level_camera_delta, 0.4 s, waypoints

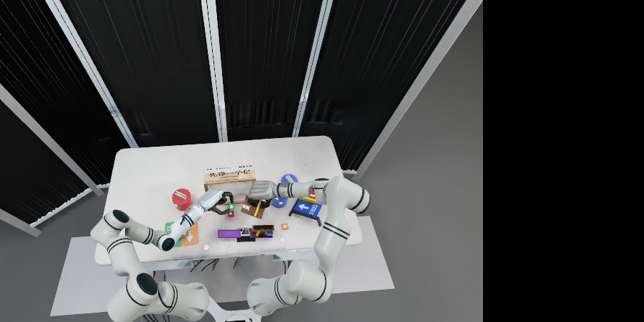R 57 1069 476, -9 88 -46, -96 4 28, 7, tips -13 101 101, -31 111 130, -29 87 77, -41 86 60, -60 81 54. L -62 1082 485, 87 42 -24, 39 -29 88, 25, tips 16 95 111, 42 115 138, 36 84 80, 49 85 63, 64 81 53. Camera 1233, -1 83 55, 100 1 0

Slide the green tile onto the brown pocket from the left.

R500500500500500500493t500500500i500499500l500500500 L509490508492501472475i500500500l500500500
